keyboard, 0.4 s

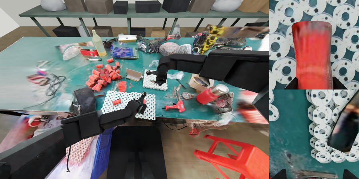R 203 479 353, 17 98 -4, 23 0 97, 57. L 52 569 180, 32 90 29, 84 -12 -53, 34. Base. Camera 598, 0 86 50, 100 0 0

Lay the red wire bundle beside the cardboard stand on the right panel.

L> f1 z21
